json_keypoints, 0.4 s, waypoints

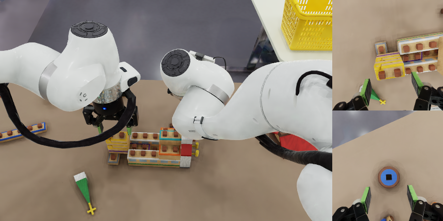R 630 -96 60, 43 -19 -88, -39 -92 0, 70. L 452 135 123, 0 0 -100, 0 -100 0, 76. Camera 12 -32 778, 62 3 -78, 4 -100 0
{"right": {"points": [578.0, -73.3, 166.0, 647.4, -53.9, 60.0, 612.5, -137.3, 60.4]}, "left": {"points": [452.9, 134.7, 243.3, 452.5, 87.2, 123.2, 452.4, 183.1, 123.5]}}

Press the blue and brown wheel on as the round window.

{"right": {"points": [599.1, -82.8, 119.3, 672.1, -64.6, 15.2, 635.5, -148.4, 15.1]}, "left": {"points": [453.1, 134.8, 243.4, 452.7, 87.6, 123.2, 452.5, 182.9, 123.6]}}
